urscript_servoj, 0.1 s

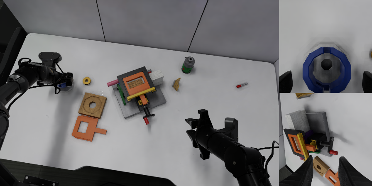R joints 16 70 -46 24 38 67, 284 -178 216, 48 39 -79, -77 -24 -59, 31. L joints 4 113 -71 0 33 -1, 431 346 66, 30 4 -95, 11 -99 0, 89. Camera 101 -46 870, 38 6 -92, 16 -99 0
servoj([0.2800, 1.2181, -0.8047, 0.4263, 0.6717, 1.1762]) # right
rq_move(176) # right
servoj([0.0739, 1.9709, -1.2411, -0.0086, 0.5728, -0.0118]) # left
rq_move(28) # left

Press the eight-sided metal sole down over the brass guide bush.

servoj([0.0751, 2.0244, -1.2539, -0.0123, 0.5427, -0.0064]) # left
rq_move(27) # left
